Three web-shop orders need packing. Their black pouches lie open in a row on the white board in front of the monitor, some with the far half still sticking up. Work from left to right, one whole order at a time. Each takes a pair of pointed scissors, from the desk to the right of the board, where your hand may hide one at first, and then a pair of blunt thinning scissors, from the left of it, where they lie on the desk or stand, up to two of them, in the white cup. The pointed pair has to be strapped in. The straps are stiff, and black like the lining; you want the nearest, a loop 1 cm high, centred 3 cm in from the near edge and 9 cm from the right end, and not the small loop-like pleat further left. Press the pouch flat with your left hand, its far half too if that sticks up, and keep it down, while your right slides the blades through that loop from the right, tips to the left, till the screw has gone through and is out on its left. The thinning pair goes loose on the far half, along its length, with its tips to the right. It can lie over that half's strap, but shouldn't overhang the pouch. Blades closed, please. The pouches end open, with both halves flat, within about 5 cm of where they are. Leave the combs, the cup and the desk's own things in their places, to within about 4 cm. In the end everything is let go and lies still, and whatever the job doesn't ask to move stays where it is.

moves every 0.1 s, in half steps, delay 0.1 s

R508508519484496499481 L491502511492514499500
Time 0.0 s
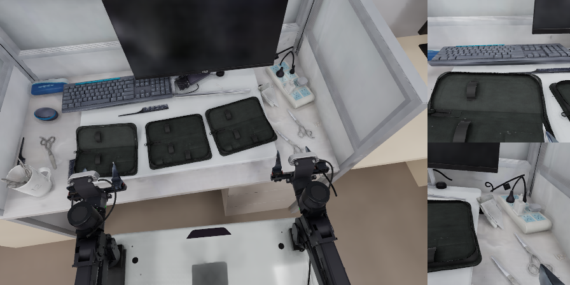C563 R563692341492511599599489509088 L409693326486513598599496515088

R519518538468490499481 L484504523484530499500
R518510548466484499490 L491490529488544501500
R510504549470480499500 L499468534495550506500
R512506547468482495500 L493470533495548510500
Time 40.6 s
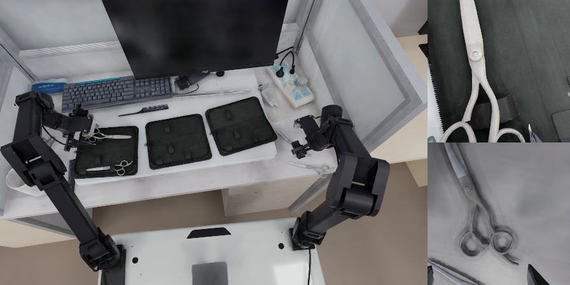C563 R584721355492597521593499536070 L389713368549587510485519403069

L508498497
L508498497
L506498497
L506478497
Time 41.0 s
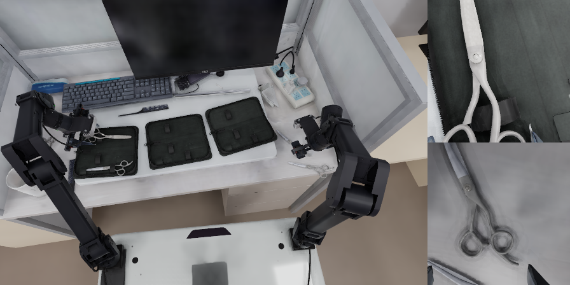C563 R584721355492597521593499536070 L389713368549587509485519403069

L504458498
L502446500
L504446498
L504468496
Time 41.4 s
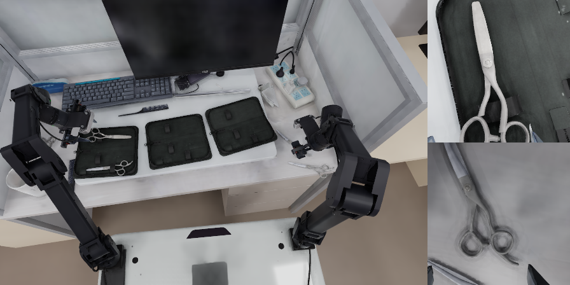C563 R584721355492597521593499536070 L389706369549587509485519403069

L504490496
hold
hold
hold
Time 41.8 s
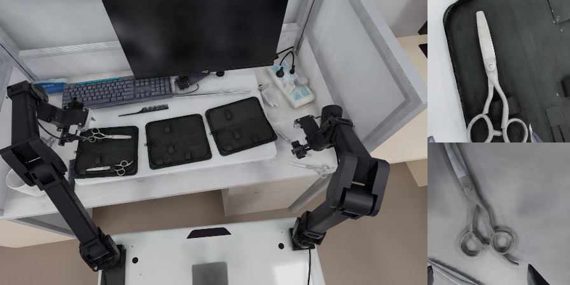C563 R584721355492597521593499536070 L390703368549587509485518403069

R500520504500498500500 L528488499497490494519
R499542508500494500500 L557476495493478489519
R499540506500494500500 L556472499495480491509
R499528506 L558478503497480494500
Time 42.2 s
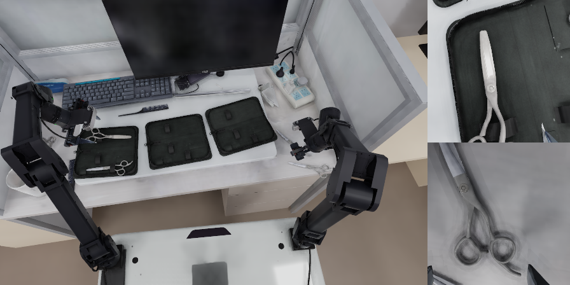C563 R584726355492598520593500537070 L396701367552585509493514401087

R499524506 L566492500495478491500
R500528504 L570496498495476491500
R500518504 L572492503497476492500
R500510504 L574492503497476492500
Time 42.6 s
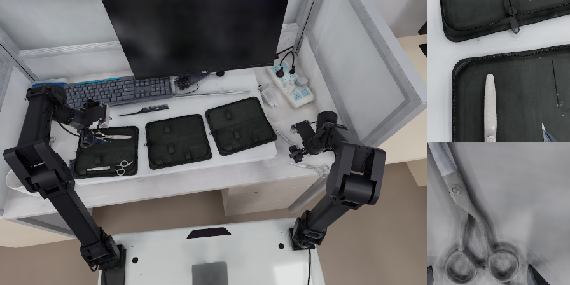C563 R584732355492598521593500538070 L409700366554583511506509401087

R500504502 L574494503497474490500
R500506500 L574494503497474490500
R498506500 L574492505499474490500
R498508500 L572492505499474490500
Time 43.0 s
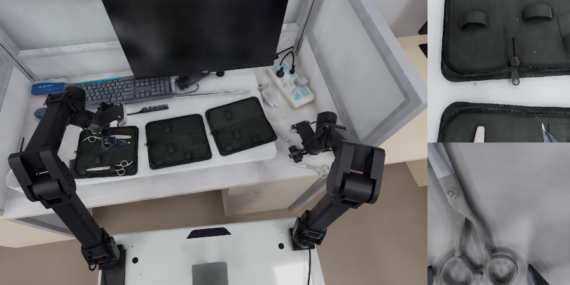C563 R584732356492597522593499538070 L424701364557581515521503402087

R498508496498500502460 L574492505499474488500
R497506494498500502460 L574494505501474488500
R497506490496500502460 L574492507501474488500
R497506490496500502460 L559514509501478488500
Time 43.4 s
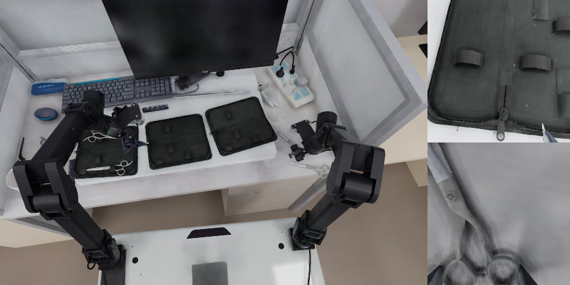C563 R584732357492597523593499538056 L438701362559578521536499407087

R497508490496500502460 L547538510503480492500
R497506490496498502460 L523554510504488496500
R497506490 L507554515506494501500
R497500492 L497544516508498501500
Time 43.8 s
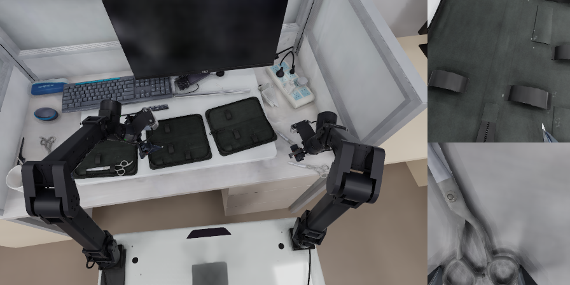C563 R584732357492597523592499538056 L447709361561575525544495410087

R497492494 L495536512506498503500
R497464494 L497528512506498503500
R498436498 L497528512506498503500
R502424504 L495528512
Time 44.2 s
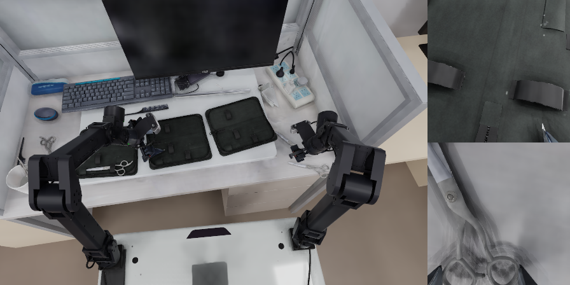C563 R584729355491598520592501538056 L447715362561575527544496410087

R500434502 L491534507
R498448498 L490538501499498506500
R500468500 L488536497495496508500
R502472502 L488534495493496509500
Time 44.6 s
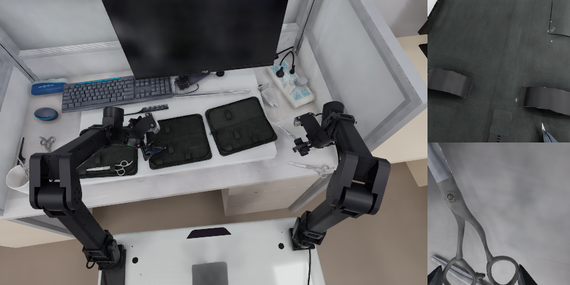C563 R584718355491598520592501539056 L448716364564571530543499410087

R500470504 L489534493493496511500
R499468506 L489534493493496511500
R502472504 L489534493493496511500
R502474502 L489534493493496511500
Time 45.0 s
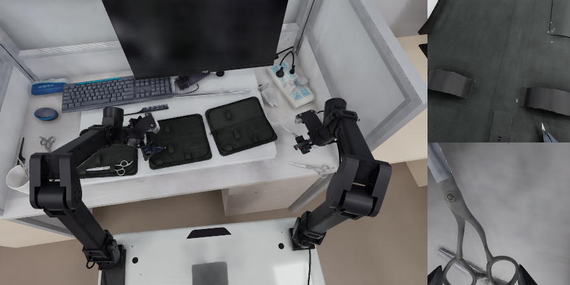C563 R584715355491598519592501539056 L448716364565570530543499410087

R502476504 L489534493493496511500
R500476504 L489534493493496511500
R500476504 L489534493493496511500
R502480504 L489534493493496511500
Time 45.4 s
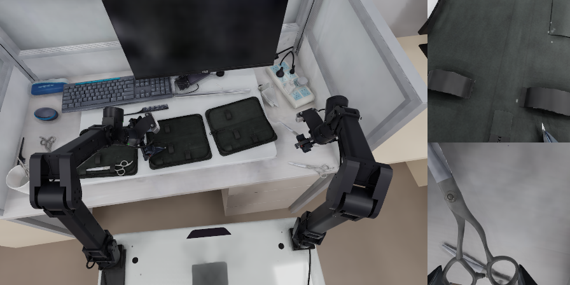C563 R584712355491598519592501539056 L448716364565570530543499410087

R501486506 L489534493493496511500
R501490506 L489534493493496511500
R501490506 L489534493493496511500
R500492504 L489534493493496511500
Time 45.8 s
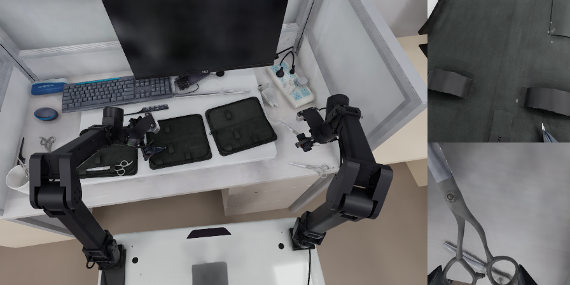C563 R584710355491598519592501539056 L448716364565570530543499410087

R502492504 L489534493493496511500
R502494504 L489534493493496511500
R500494504 L489534493493496511500
R500496502 L489534493493496511500
L489534493493496511500
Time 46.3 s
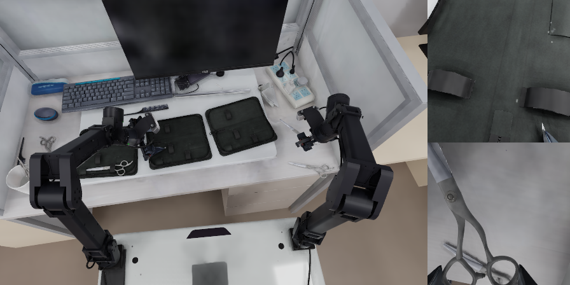C563 R584710356491598520592500539056 L448716364565570530543499410087

L489534493493496511500
L489534493493496511500
R470496501498488498507 L489534493493496511500
R440492500498474498500 L489534493493496511500
R446494499498476498500 L489534493493496511500
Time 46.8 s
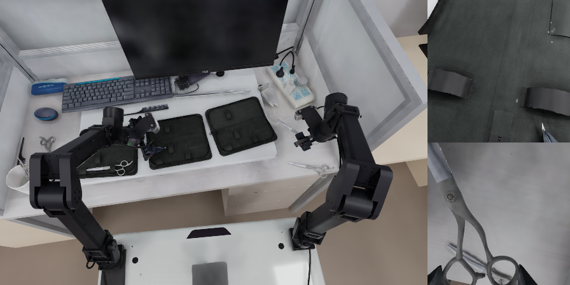C563 R580709356490598520590500543056 L448716364565570530543499410087

R450494497496476498500 L489534493493496511500
R440492498496470496500 L489534493493496511500
R448494499496474496500 L489534493493496511500
R450498497494474495500 L489534493493496511500
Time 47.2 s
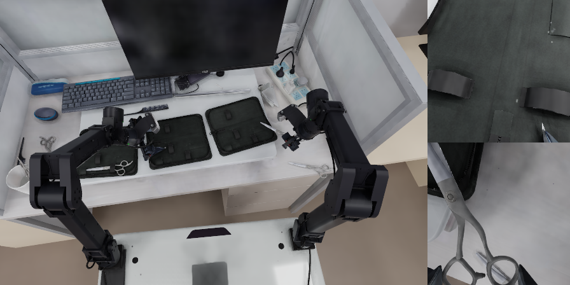C563 R568707356487598517580500559056 L448716364565570530543499410087

R442498497494472495500 L489534493493496511500
R450500497496476496500 L489534493493496511500
R450500497496476496500 L489534493493496511500
R442500499495470493500 L489534493493496511500
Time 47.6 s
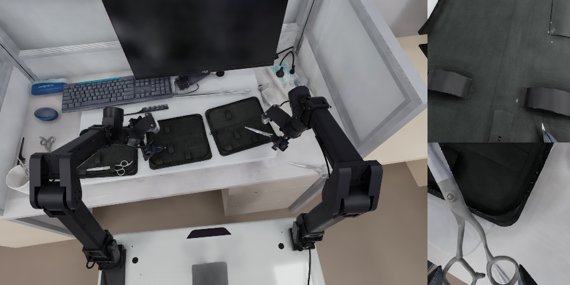C563 R557706356486598513569500572056 L448716364565570530543499410087

R450500497496474496500 L489534493493496511500
R452504498497474494500 L489534493493496511500
R442504499497470494500 L489534493493496511500
R450504497496476496500 L489534493493496511500
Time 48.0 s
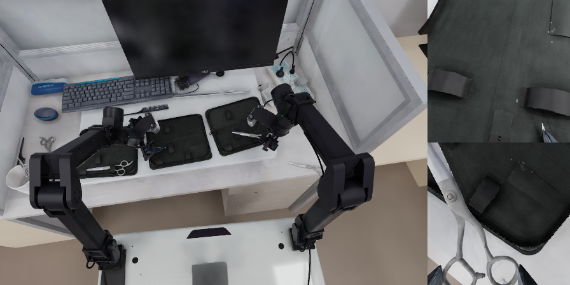C563 R546705357486599509555500584056 L448716364565570530543499410087

R450504497497476494500 L489534493493496511500
R442504499497470494500 L489534493493496511500
R450506497499474494500 L489534493493496511500
R452508498499474494500 L489534493493496511500
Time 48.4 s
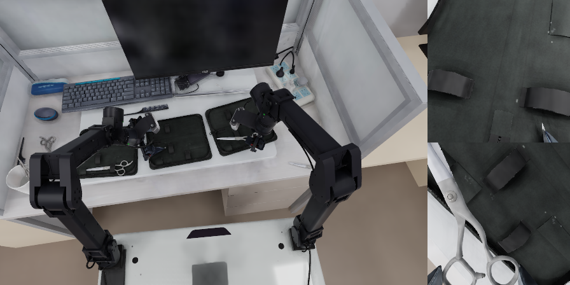C563 R534705357486599505538501592056 L448716364565570530543499410087

R442506501499470492500 L489534493493496511500
R450508499499474494500 L489534493493496511500
R456508496497476494500 L489534493493496511500
R458510498499476494500 L489534493493496511500
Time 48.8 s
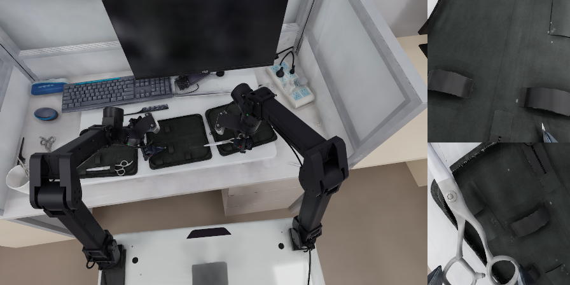C563 R523706357487599502522500598056 L448716364565570530543499410087

R456510498499476494500 L489534493493496511500
R474508498499484494500 L489534493493496511500
R488516499499494494500 L489534493493496511500
R494524497 L489534493493496511500
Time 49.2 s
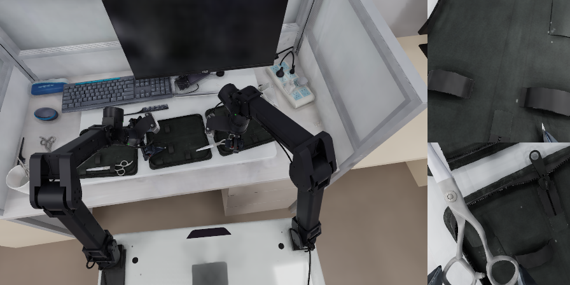C563 R516707357489599500510501600056 L448716364565570530543499410087

R492526497 L489534493493496511500
R494522499 L489534493493496511500
R498516500 L489534493493496511500
R500516500 L489534493493496511500
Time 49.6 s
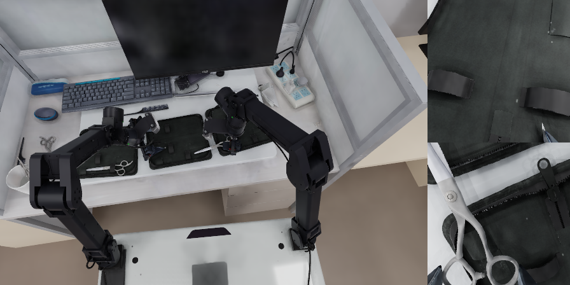C563 R514710357489599500508501600056 L448716364565570530543499410087

R502520500 L489534493493496511500
R502524498 L489534493493496511500
R502524498 L489534493493496511500
R502516500 L489534493493496511500
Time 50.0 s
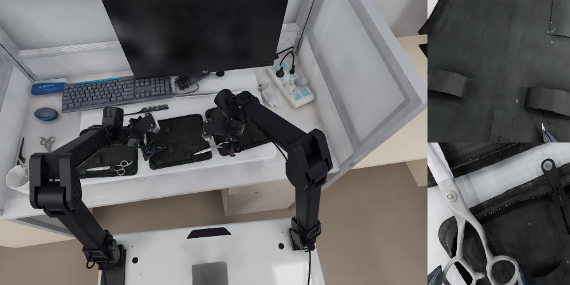C563 R513713356489599500509501600056 L448716364565570530543499410087

R502508500 L489534493493496511500
R504506500 L489534493493496511500
R504506498 L489534493493496511500
R504506498 L489534493493496511500
R504506500 L489534493493496511500
R504506500 L489534493493496511500
R504506500 L489534493493496511500
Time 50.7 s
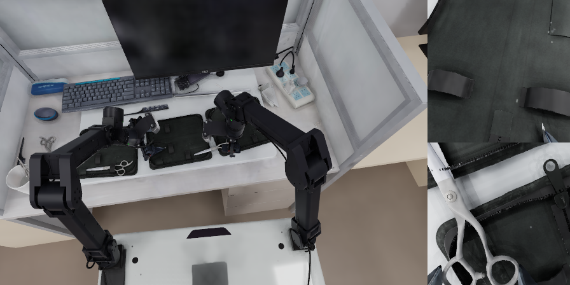C563 R513714356489599500509501600056 L448716364565570530543499410087

R502504500 L489534493493496511500
L489534493493496511500
L489534493493496511500
L489534493493496511500
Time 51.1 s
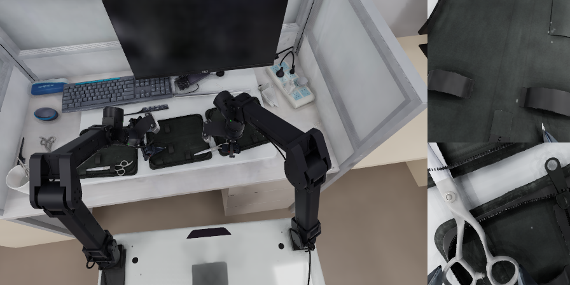C563 R513714356490600500509501600056 L448716364565570530543499410087

L489534493493496511500
L489534493493496511500
L489534493493496511500
R488500499 L489534493493496511500
R474500500500504500500 L489534493493496511500
R460496494 L489534493493496511500
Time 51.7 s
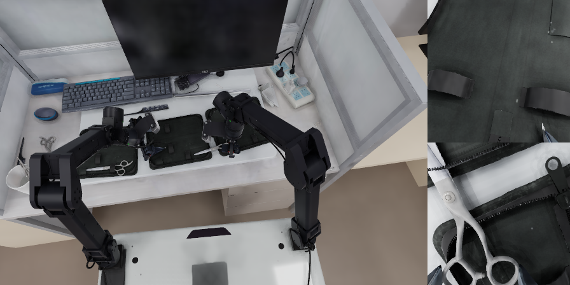C563 R513715356492600500510501600056 L448716364565570530543499410087

R455494490 L489534493493496511500
R457494488 L489534493493496511500
R457496488496500502500 L489534493493496511500
R457496488 L489534493493496511500
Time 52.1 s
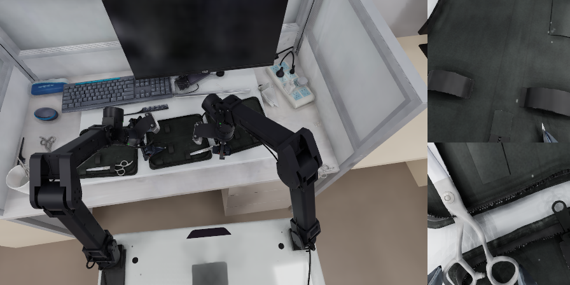C563 R505715355492600500510501599056 L448716364565570530543499410087

R457498486 L489534493493496511500
R457498486 L489534493493496511500
R459500488 L489534493493496511500
R465500491 L489534493493496511500
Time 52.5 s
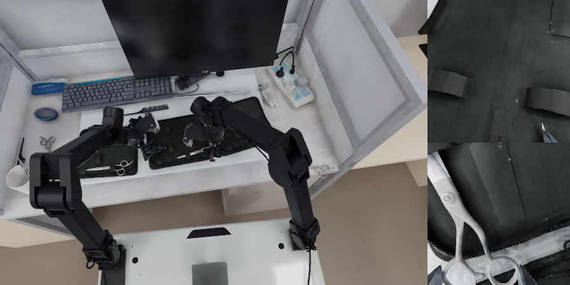C563 R498715353492600499510502599056 L448716364565570530543499410087

R469500491 L489534493493496511500
R471500491 L489534493493496511500
R471500491 L489534493493496511500
R471498491496500504500 L489534493493496511500
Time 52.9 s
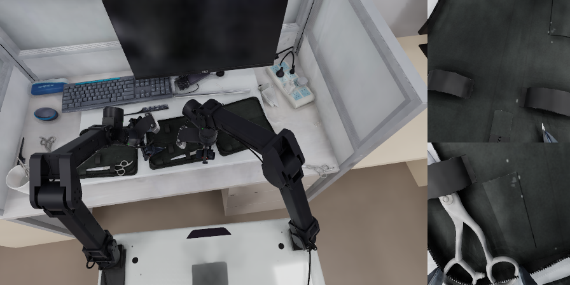C563 R492716352492600499510501599056 L448716364565570530543499410087

R471498491496500504500 L489534493493496511500
R473500489494500503500 L489534493493496511500
R479498490496500504500 L489534493493496511500
R481498490495500506500 L489534493493496511500
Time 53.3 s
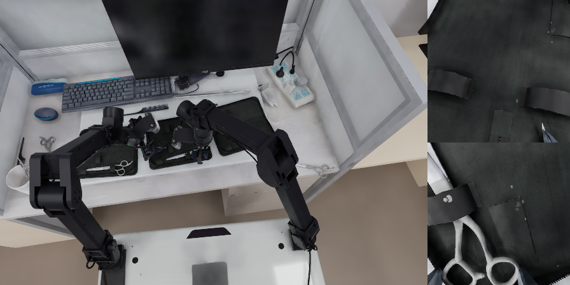C563 R489716351493600499511502599056 L448716364565570530543499410087

R479498490495500506500 L489534493493496511500
R475498488496498504500 L489534493493496511500
R473498489497498506500 L489534493493496511500
R477496490497498506500 L489534493493496511500
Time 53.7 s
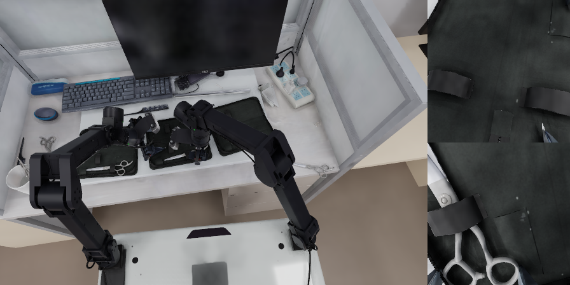C563 R487717351494600498511503599056 L448716364565570530543499410087

R483496492497500506500 L489534493493496511500
R486496495497500506500 L487534493493496511500
R486496495497498506500 L489534493493496511500
R486496495497498506500 L489534493493496511500
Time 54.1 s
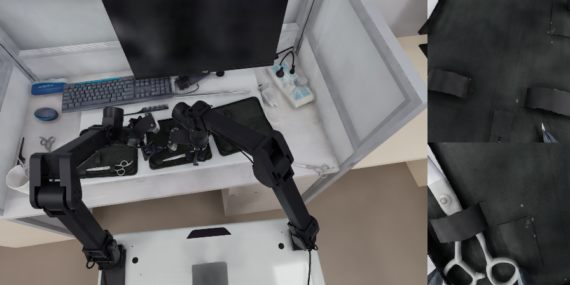C563 R486717350494600498511503599056 L448716364565570530543499410087

R486496495497498506500 L489534493493496511500
R486496495497498506500 L489534493493496511500
R490496497 L489534493493496511500
L487534493493496511500
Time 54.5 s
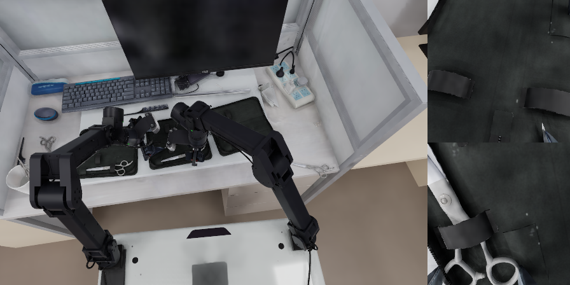C563 R484717350492600497511504599056 L448716364565570530543499410087

L489534493493496511500
L489534493493496511500
R500498500500500500514 L487534493493496511500
R500498500500500500514 L487534493493496511500
R504500500500500498509 L487534493493496511500
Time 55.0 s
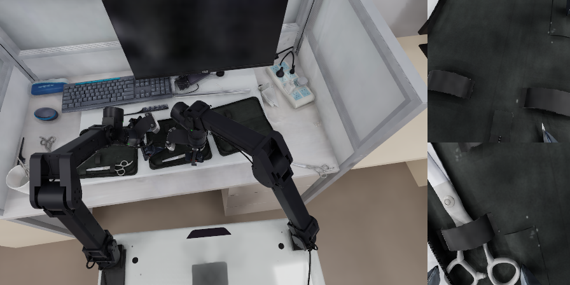C563 R484716349491599496511505599064 L448716364565570530543499410087

R506502501 L489534493493496511500
R506502501 L489534493493496511500
R504502502 L487534493493496511500
R504502502 L487534493493496511500
R518470500502502500500 L487498493488480517500
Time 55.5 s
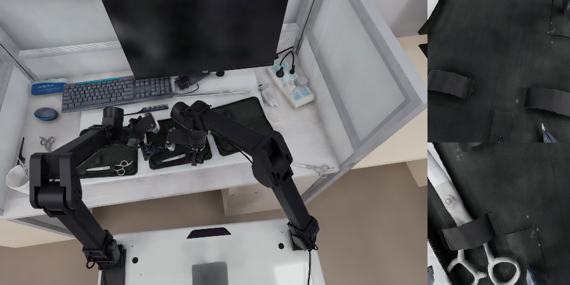C563 R484716349491600496511505599069 L448716364565570530543499410087

R532440497 L487460493484466523500
R555438497502502502495 L479446492484460521500
R569458496502502502495 L478438504493464513500
R567478496500502500495 L477450508495470512500
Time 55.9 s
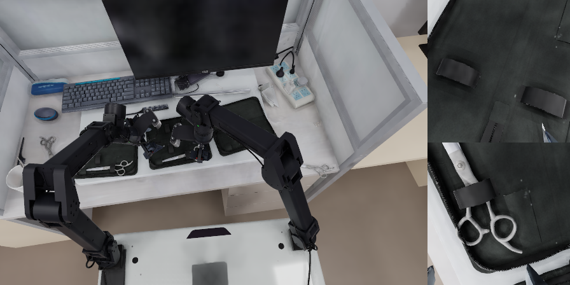C563 R491707349490600497512504599067 L446709362551580533558497419087

R563488496502500502495 L467468505493472511460
R567496496502500504495 L455478504493472511460
R571498496502500504495 L447482505495472512460
R544498500502500504495 L461486508499480508479
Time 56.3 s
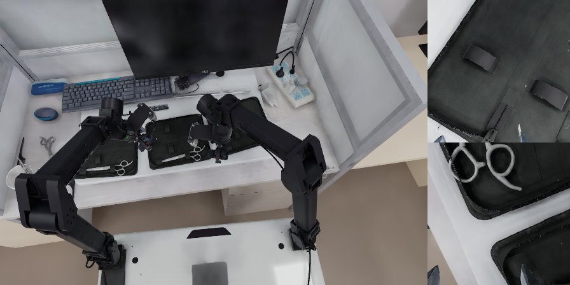C563 R505706347491600498514504599060 L441704362540585535571496429047

R542498500502500504495 L455492508499480508492
R555500497502498504495 L441496507497476508500
R573500497502500504495 L433494508495474510500
R544500498502500504495 L451492508499482508500
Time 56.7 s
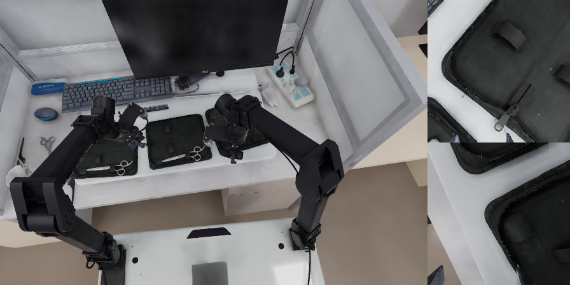C563 R517706347490599498515503599053 L432703361532588536580496440033

R542500498502498504495 L453496508497482508500
R555500497502498504495 L443498507495478508500
R573500497502500504495 L433498506495474510500
R544500498502500504495 L449500505497482508500
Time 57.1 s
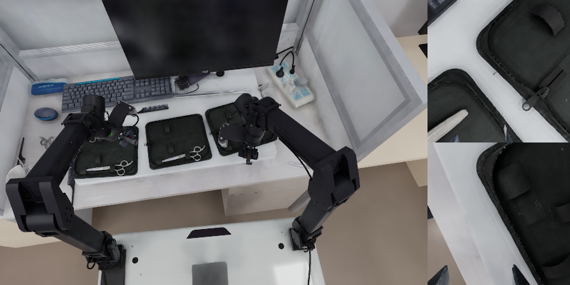C563 R528706346488599499516503599046 L423703361524590536587496451033

R543500496500498504495 L451500506495482508500
R557502495500498504495 L439500506493478507500
R575502495502500502495 L431500506493474507500
R545500494502498502495 L449500503495480508500
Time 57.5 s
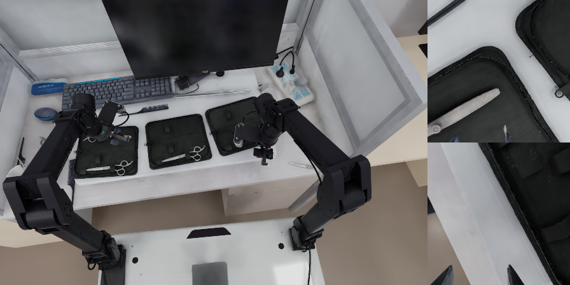C563 R540706346487599500517502598040 L413703361517592534593496462033

R543500496500498504495 L453498504495482506500
R557502495500498504495 L441498505493478505500
R573502493500500502495 L431500504491474507500
R545502492 L450500501495482508500
